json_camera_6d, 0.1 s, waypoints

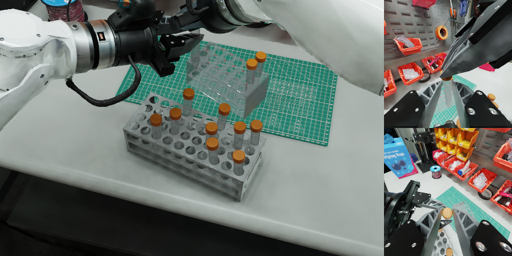R 7 -173 744, -37 -8 93, 86 -41 31, 20. L 2 -154 775, 83 -19 52, 47 75 -47, 17. Camera 765, 0 -60 -80
{"right": {"position": [0.007, -0.173, 0.744], "rotation": [-0.360, -0.906, -0.221, 0.857, -0.415, 0.305], "gripper": 0.020}, "left": {"position": [0.002, -0.154, 0.775], "rotation": [0.297, -0.636, -0.712, 0.470, 0.746, -0.471], "gripper": 0.017}}

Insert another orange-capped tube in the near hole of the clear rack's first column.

{"right": {"position": [0.008, -0.174, 0.744], "rotation": [-0.359, -0.907, -0.220, 0.858, -0.413, 0.304], "gripper": 0.014}, "left": {"position": [0.003, -0.154, 0.776], "rotation": [0.296, -0.637, -0.712, 0.470, 0.746, -0.472], "gripper": 0.027}}
